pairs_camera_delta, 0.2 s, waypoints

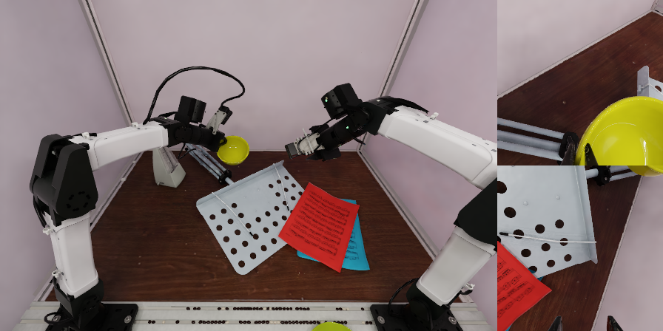R 184 -40 666, -38 31 87, -32 -93 19, 34. L -90 -88 764, 50 3 86, 78 41 -47, 8. Camera 649, 1 -78 -63

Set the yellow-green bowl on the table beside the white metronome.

R: position x=+17 y=+2 z=+4 rotation rx=+0.4 ry=+4.2 rz=+2.7 grip=+1 | L: position x=-44 y=-1 z=-8 rotation rx=-1.7 ry=-3.6 rz=-6.1 grip=-8
